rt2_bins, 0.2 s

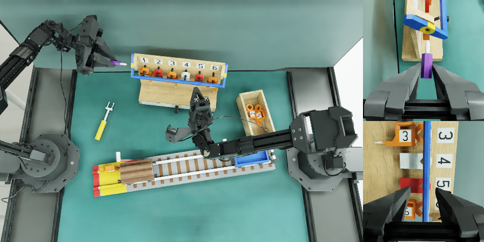R 192 -31 190, 97 20 -12, 13 -1 99, 34. L 292 233 218, -9 -74 -67, -99 12 1, 14. Camera -198 26 1035, 33 -2 -94, -1 -100 1

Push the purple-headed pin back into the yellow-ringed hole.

0 128 128 128 128 128 128 129 128 127 128 129 128 128 255
